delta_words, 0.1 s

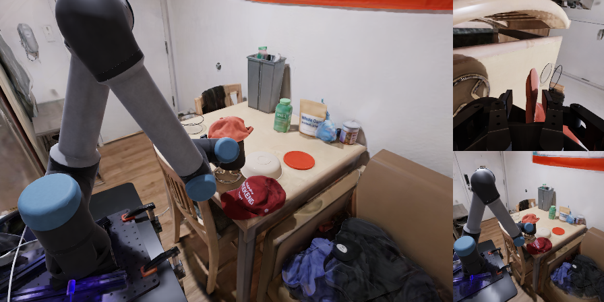R -78 564 825, -29 55 79, -46 -80 38, 40. Camera 754, 0 56 83, 100 0 0

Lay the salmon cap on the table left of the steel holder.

R left 3 down 6 away 7 tipaway 0
